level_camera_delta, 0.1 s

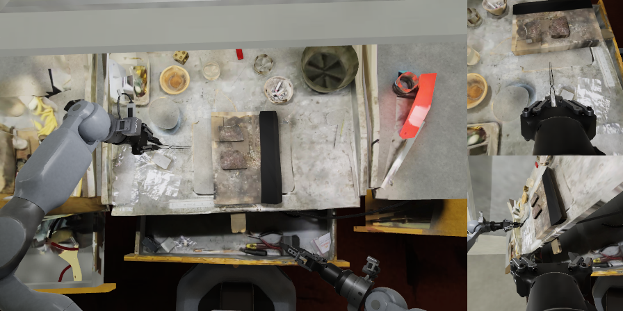R 148 1116 -52, -72 50 48, 50 85 -13, 89. L -229 1163 244, 41 91 -2, -4 0 -100, 11. Camera 1215, 0 98 18, 100 0 0

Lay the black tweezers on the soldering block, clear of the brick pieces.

R500500500500500500501 L553470478501499499489
